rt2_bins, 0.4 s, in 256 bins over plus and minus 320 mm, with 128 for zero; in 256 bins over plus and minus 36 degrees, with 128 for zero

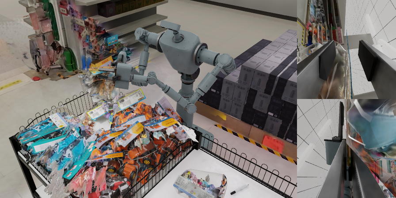R 591 -63 689, 77 60 21, 28 -2 -96, 1. L 717 -61 714, 66 -74 16, -16 7 99, 40. Camera 1531 1061 1458, -61 -56 -56, -67 74 0

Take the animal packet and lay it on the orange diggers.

0 128 128 128 128 128 128 255 126 119 129 128 128 128 160
